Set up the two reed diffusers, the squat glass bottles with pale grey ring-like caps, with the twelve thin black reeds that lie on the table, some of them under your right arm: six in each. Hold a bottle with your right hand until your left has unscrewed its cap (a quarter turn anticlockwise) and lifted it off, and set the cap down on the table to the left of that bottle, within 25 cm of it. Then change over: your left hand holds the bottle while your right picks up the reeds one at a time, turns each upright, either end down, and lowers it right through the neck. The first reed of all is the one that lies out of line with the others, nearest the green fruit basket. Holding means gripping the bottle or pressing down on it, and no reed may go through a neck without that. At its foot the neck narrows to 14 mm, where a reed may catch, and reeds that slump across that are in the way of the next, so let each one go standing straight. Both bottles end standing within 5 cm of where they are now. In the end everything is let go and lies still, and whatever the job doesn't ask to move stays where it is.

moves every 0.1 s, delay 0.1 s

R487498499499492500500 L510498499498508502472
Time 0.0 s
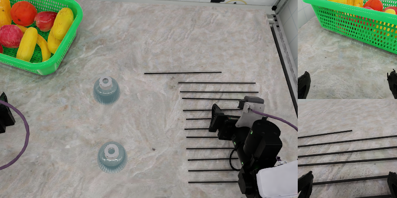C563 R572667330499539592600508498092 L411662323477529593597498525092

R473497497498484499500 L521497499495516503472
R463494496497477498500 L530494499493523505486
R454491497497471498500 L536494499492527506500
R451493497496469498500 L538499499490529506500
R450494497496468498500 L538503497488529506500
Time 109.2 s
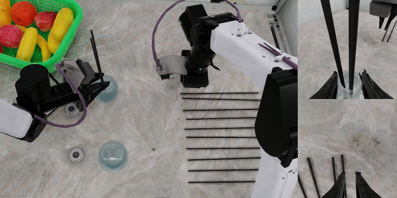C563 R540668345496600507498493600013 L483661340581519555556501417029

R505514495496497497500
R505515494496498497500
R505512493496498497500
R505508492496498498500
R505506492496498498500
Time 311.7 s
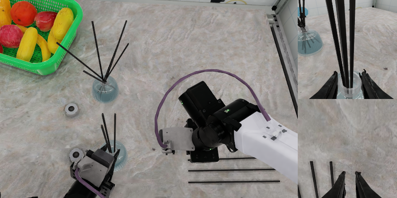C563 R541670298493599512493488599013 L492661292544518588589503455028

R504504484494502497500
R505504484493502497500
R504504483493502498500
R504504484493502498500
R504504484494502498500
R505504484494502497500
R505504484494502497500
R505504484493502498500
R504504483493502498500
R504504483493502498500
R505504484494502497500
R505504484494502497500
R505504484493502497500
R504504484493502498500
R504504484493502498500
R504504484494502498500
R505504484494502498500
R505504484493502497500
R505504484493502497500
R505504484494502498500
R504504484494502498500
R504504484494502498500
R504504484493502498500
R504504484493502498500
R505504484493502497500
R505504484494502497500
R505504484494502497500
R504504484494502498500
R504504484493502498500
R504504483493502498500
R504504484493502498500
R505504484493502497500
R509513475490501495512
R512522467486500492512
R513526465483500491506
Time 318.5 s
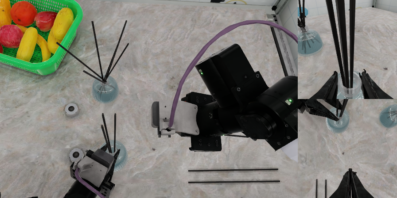C563 R521625294449585516497480598003 L492661292544518588589503455028

R477441468494497529500
R478442469495497530500
R479442473497497532500
R481443474498497533500
R483445475498496533500
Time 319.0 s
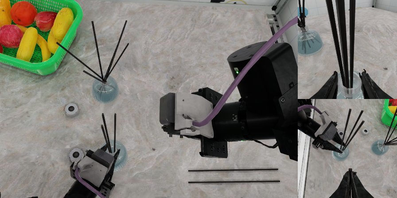C563 R515606288425563517502477597003 L492661292544518588589503455028

R486453475498495532500
R488459476497495531500
R490463477497495531500
R491462478498495532500
R492464478499494532500
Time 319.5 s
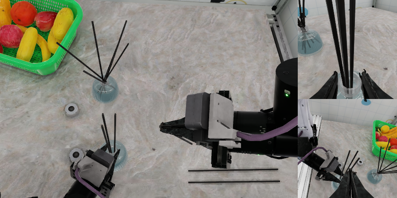C563 R512593282407533518510475596003 L492661292544518588589503455028

R493465479500494532500
R494468479501494531500
R496469479502494531500
R498475479503493529500
R501481482503494528500
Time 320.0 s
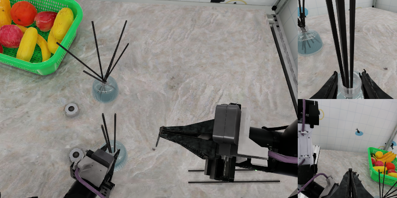C563 R511587278401499517517477596003 L492661292544518588589503455028

R499489489502496521500
R495496494501496515500
R494497498500497510500
R494501500499498507500
R493505501497498504500
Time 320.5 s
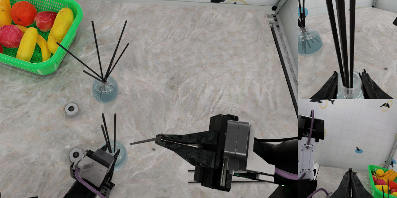C563 R510587277403482514518476595003 L492661292544518588589503455028

R494506500497498503500
R495506500497498502500
R495507500496499502500
R495508499496498501500
R495508499496498501500
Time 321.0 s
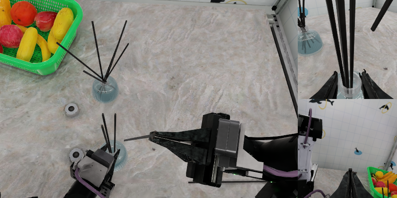C563 R508590278403480513518475595003 L492661292544518588589503455028

R496507499496498501500
R497505498496498501500
R498503497496498501500
R499502496495498501500
R498503496495498500500
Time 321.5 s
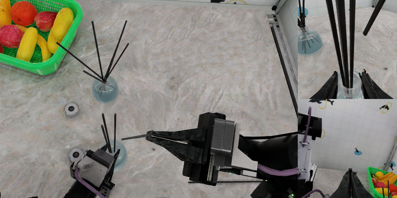C563 R507590278403479513518475595003 L492661292544518588589503455028

R499503497495499500500
R499503498496499500500
R499503498496499500500
R499503498496499500500
R499503498496499500500
R499503498496499500500
R499503498496499500500
R499503498496499500500
R499504498496499500500
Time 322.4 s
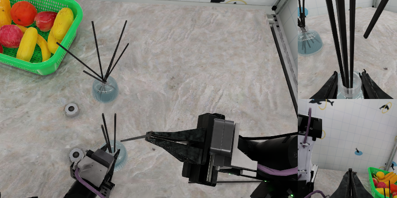C563 R507591278403479513518476595003 L492661292544518588589503455028

R499503498496499500500
R500503497497499500500
R500503497497499500500
R500503497497499500500
R500503497497499500500
R499503497497499500500
R499503498497499500500
R500502499
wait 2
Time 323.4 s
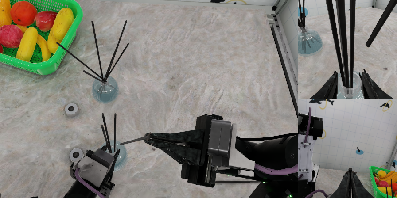C563 R507591278403480513517478596003 L492661292544518588589503455028

hold
R496504502498499499500
R492508505497499498500
R490509506498498498500
R489509506498498498500
R491507504498498498500
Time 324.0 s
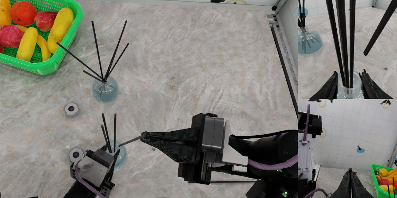C563 R505594280402482513516480597003 L492661292544518588589503455028

R495502500
R495500500
R494500501
R493501501500498500500
R493503503
